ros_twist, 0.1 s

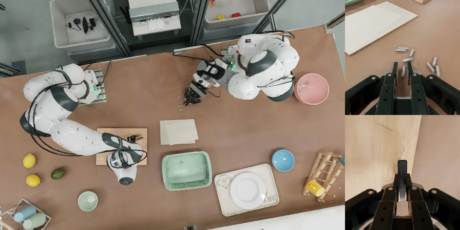R 345 -260 65, -57 4 -82, -82 2 58, 12. L 180 114 16, 52 -69 -50, -80 -60 0, 19. Camera 344 -4 1380, -7 1 -100, 18 98 0

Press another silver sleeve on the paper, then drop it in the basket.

right_twist: {linear: {x: 0.000, y: 0.000, z: 0.000}, angular: {x: 0.00, y: 0.00, z: 0.00}}
right_gripper: {position: 0.000}
left_twist: {linear: {x: 0.000, y: 0.000, z: 0.000}, angular: {x: 0.00, y: 0.00, z: 0.00}}
left_gripper: {position: 0.019}
